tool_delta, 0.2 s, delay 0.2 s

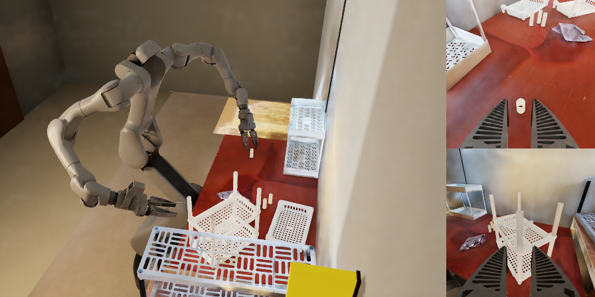R -212 1149 1225, 91 39 15, 16 0 -99, 50. L 172 1339 1961, 19 77 -60, -95 0 -30, 47. Camera 1398, 0 56 83, 100 0 0

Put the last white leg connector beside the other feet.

R500500500500500500501 L496500510500501500501
